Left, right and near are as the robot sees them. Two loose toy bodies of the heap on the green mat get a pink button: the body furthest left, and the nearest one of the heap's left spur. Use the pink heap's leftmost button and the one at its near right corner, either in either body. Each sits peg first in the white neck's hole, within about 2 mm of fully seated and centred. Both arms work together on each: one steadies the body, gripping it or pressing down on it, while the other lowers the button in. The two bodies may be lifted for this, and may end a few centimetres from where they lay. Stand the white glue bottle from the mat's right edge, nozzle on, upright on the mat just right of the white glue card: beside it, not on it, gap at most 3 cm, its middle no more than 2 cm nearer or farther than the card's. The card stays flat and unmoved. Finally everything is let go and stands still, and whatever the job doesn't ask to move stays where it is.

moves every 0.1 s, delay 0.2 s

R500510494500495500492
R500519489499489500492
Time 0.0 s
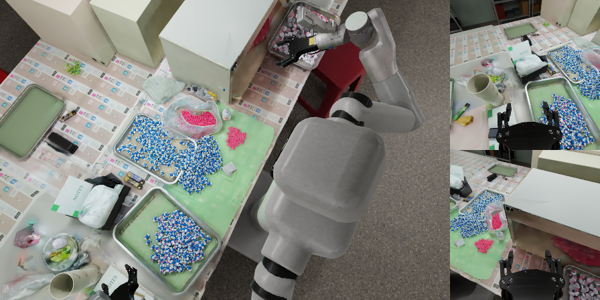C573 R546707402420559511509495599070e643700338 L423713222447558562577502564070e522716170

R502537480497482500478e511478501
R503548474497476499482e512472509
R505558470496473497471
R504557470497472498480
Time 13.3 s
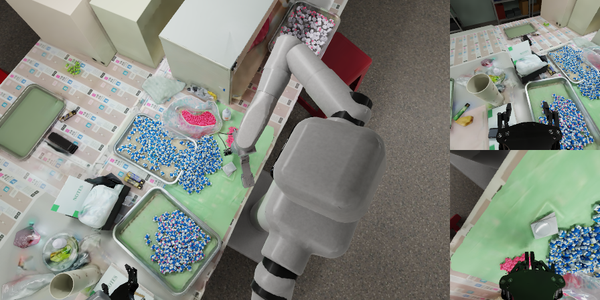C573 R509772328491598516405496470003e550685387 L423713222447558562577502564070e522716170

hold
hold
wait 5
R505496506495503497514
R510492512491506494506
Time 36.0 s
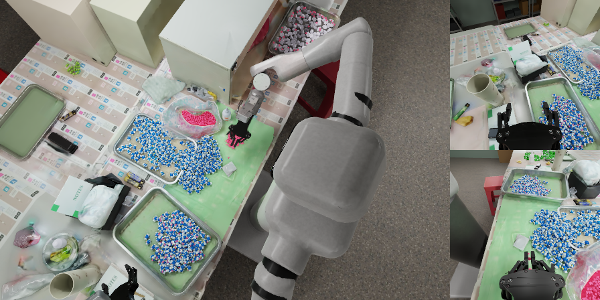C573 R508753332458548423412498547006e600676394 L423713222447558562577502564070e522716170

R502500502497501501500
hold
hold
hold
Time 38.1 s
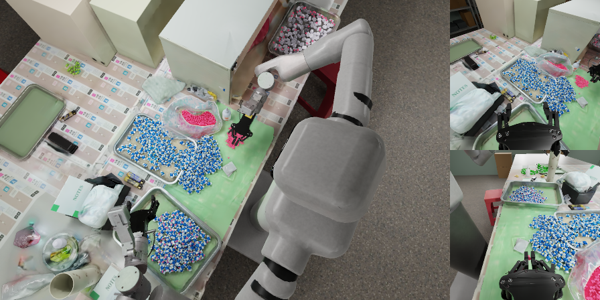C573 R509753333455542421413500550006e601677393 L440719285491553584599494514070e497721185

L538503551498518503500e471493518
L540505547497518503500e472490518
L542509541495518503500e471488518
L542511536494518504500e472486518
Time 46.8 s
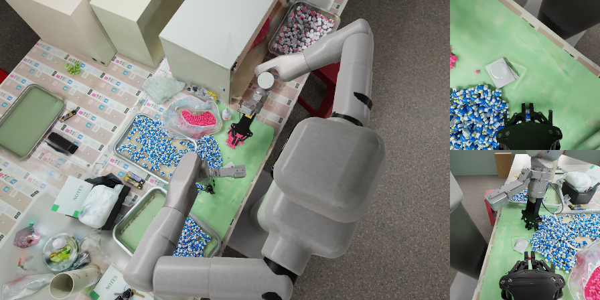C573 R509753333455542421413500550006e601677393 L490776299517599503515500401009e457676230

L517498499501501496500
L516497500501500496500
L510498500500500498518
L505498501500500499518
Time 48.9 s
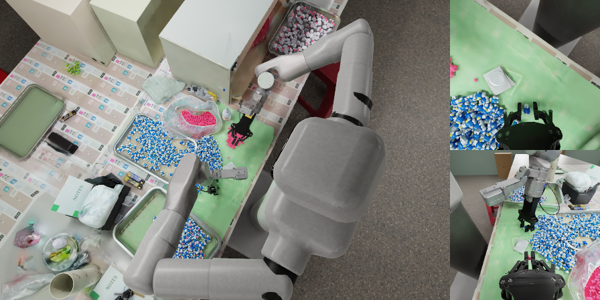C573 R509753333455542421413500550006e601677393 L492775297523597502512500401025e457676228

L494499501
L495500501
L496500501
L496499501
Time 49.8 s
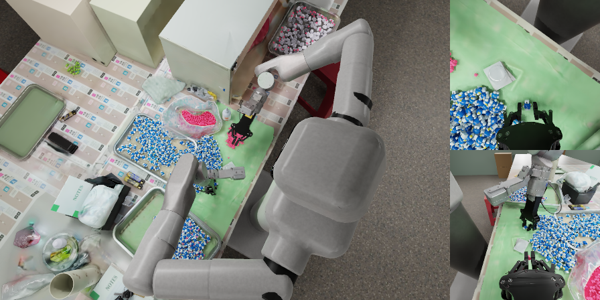C573 R509753333455542421413500550006e601677393 L491775297522598503513500401024e457676228

L500500500500501500494
L500500500500501500494
L500499500500500500488
L500499501500500500489
L501500501500500499490
L501500500500500499494
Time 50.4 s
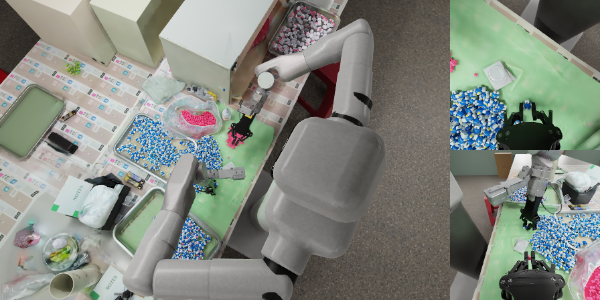C573 R509753333455542421413500550006e601677393 L490775297522598503513500401017e457676228

L501500500500500500494
L501500500500500500494
L501500500500500500504
hold
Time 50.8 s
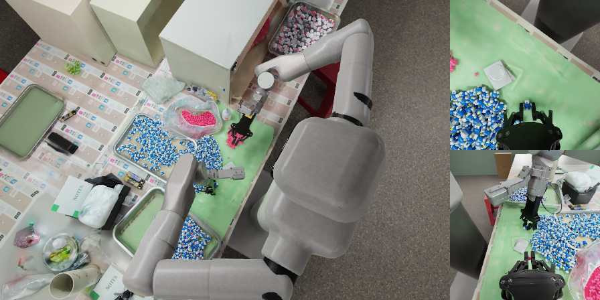C573 R509753333455542421413500550006e601677393 L490775297522597503513500401017e457675227

hold
L501489501
L501478501
L499477504504495498500
L499482505506490495500
L500486503508483491500
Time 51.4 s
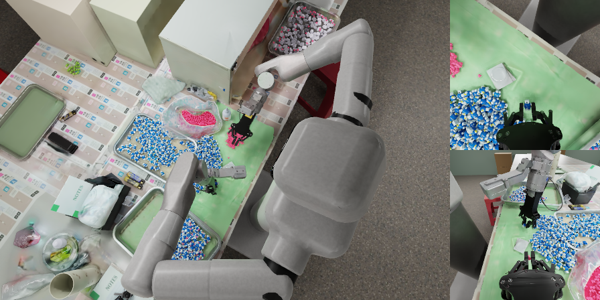C573 R509753333455542421413500550006e601677393 L492769298524597505515501401017e457674224

L501488504511477489500
R496497491499500501500 L501490502511475488500
R491494483497500501500 L502490501511476487500
R485490470496499502500 L502491502511476487500
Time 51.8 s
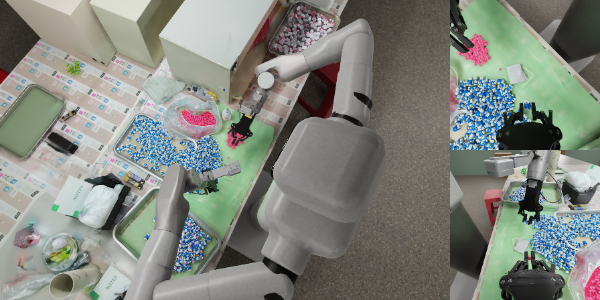C573 R509753332454542422413499550006e600678394 L492764301533590527544511411017e458677210

R480488463495500503500 L501491502511476488500
R478486459494499503500 L502491502511477488500
R479487460495499503500 L503492502510477488500
R482490465496499503500 L503494501508481490500
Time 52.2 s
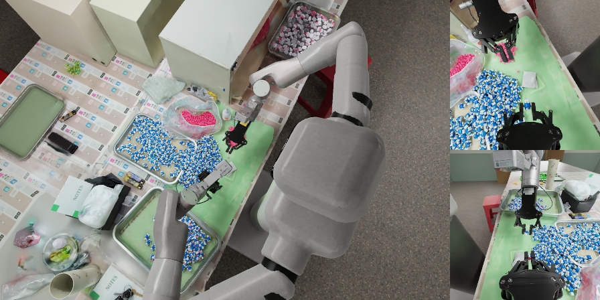C573 R501749320453536419414500550006e595681394 L493759303534577554573514433017e464681194

R486492470496499502500 L503495500507485491500
R489497477 L502496500505490494500
R491499480 L501499498502494497500
R492501482 L501499499501497498500
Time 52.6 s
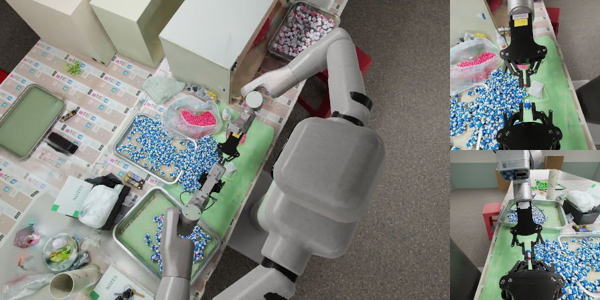C573 R495746309452531418414500550006e589687393 L493756304529567568588510453017e469684185

R493502483
R496501489
R499501496
hold
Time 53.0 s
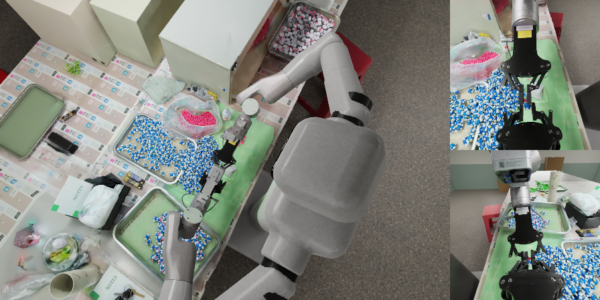C573 R492746303452531418413500550006e585689393 L494756304529566570589509455017e470684184

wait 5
R499505500
R499509499
R500509499
R500506500
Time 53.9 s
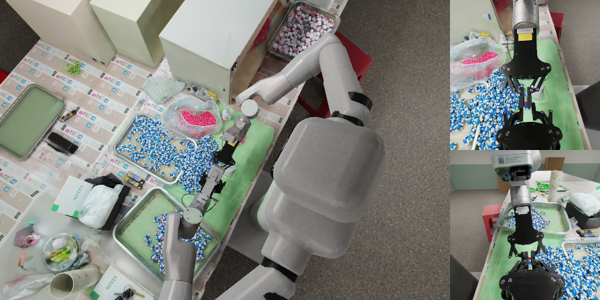C573 R492748303452531418413500550006e584690392 L494756304529566570589508455017e470684184

R500504501
R501503501
R502502500
hold
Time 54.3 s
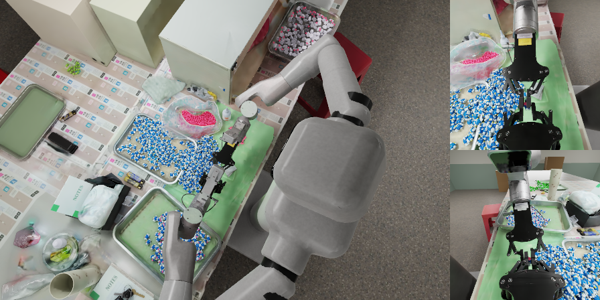C573 R492750304452531418413500550006e584691392 L494756304529566570589508455017e470684184

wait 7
R501500501
hold
R501501502
R501502501
R500502501
R500502502
hold
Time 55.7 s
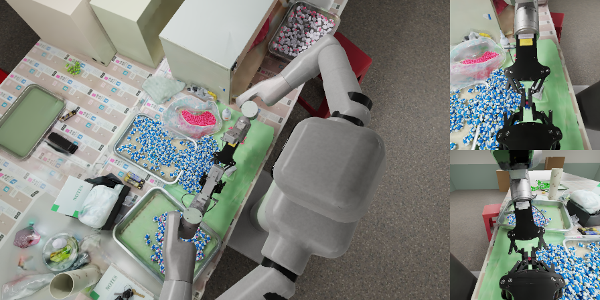C573 R492751304452531418413500550006e584691392 L494756304529566570589508455017e470684184

hold
R500502501
hold
hold
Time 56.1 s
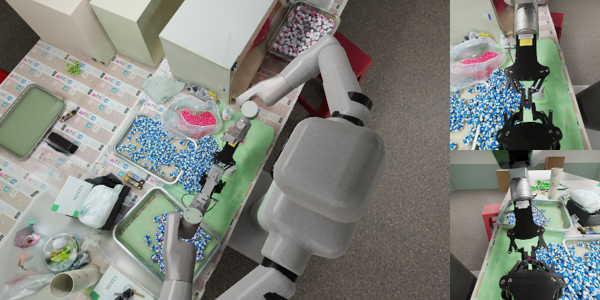C573 R492751304452531418413500550006e584691392 L494756304529566570589508455017e470684184

hold
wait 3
R500500500500500500514
R500500500500500500509
R500500500500500500505
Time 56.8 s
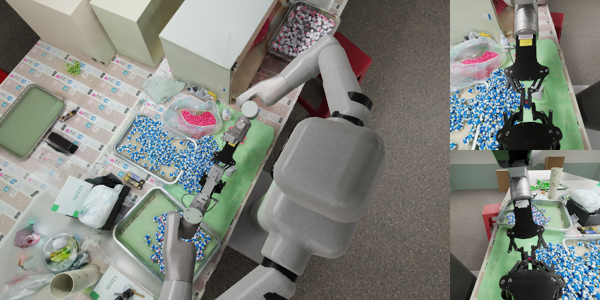C573 R492751304452531418413500550012e584692392 L494756304529566570589508456017e470684184

hold
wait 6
R501494501
R502488503
R507485515
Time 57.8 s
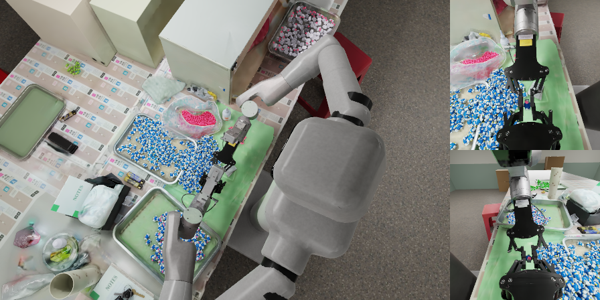C573 R493751304453531417413500550015e586690392 L494756304529566570589508456017e470684184

R513486526
R520497540504500499500 L500501500498503502500
R525507547506500497500 L499502499496506504500
R527512551507501497500 L498504499494512509500
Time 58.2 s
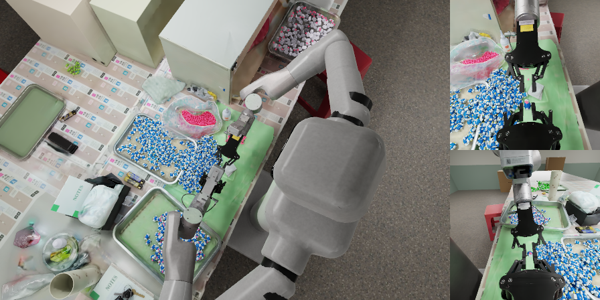C573 R499747312454532417412500548015e591685393 L494757303529567569588508454017e469684185

R529515553507501497500 L497507497491516512500
R529515553507501497500 L497507498489519513500
R529515553507502496500 L496507498489520514500
R529515552507501496500 L496507498489520514500
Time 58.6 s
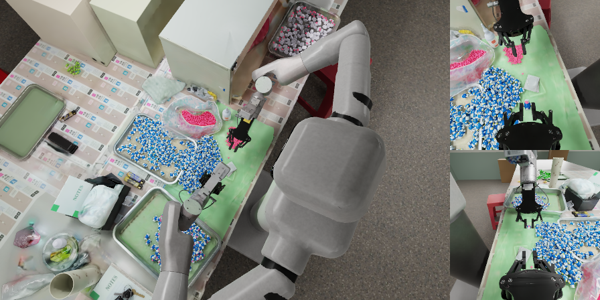C573 R511752332456541420412500548015e601677393 L494759301532579553575513435017e465682193

R529515551507501497500 L496508497488520514500
R524512543506501497500 L496508498488520514500
R521510536505501497500 L496507498488520514500
R514506524503501499500 L496507498488521515500
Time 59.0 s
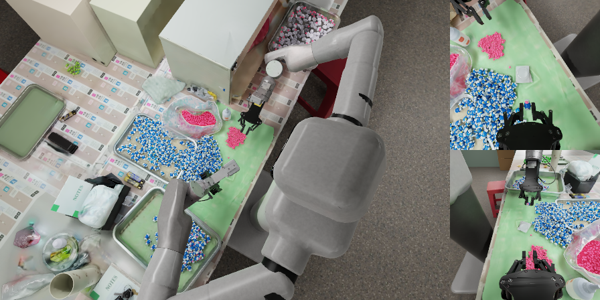C573 R522758350459550424412500548015e607672392 L492763299527592529550513414017e459677208

R509504517502501499500 L496508498488521515500
R505502508 L497507498489518513500
R501501504 L497506498490516511500
L497512499494510507500
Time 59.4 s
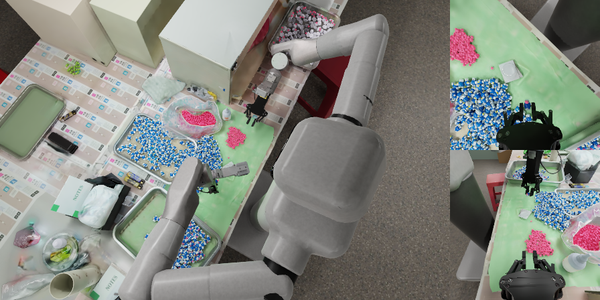C573 R526760357459553426412500548015e608670392 L491766298513599507521504402017e456671224

L497518499498504503500
L498518498
L500515498
L500510499e501501506
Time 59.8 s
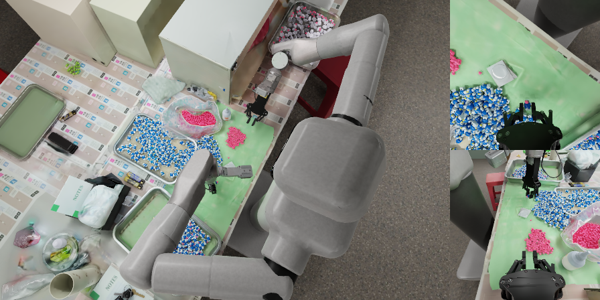C573 R526760357459553426412500548015e608670392 L490772298507600501512500401017e457670233

L500508499e501499505
L498505500
L499504500
L500503499
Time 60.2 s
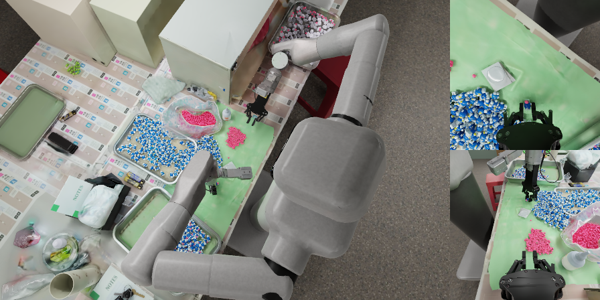C573 R526760357459553426412500548015e608670392 L490774298508600501512500401017e457671234

L500502499
hold
hold
L499501500500500501514
L499500500500500501509
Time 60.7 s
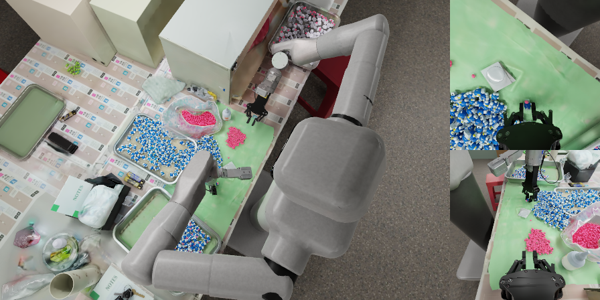C573 R526760357459553426412500548015e608670392 L491775297508600501512500401017e457672234

L500500500500500500506
hold
hold
hold
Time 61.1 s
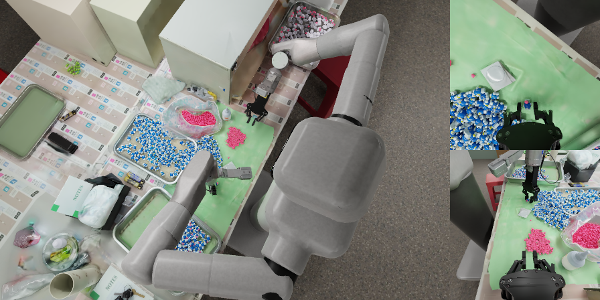C573 R526760357459553426412500548015e608670392 L491775297507600501512500401027e457670234

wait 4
L500489500
L500479500
L500474505501498500500
L501475507501496500500
L504484510503486500500
L505492513504476499500
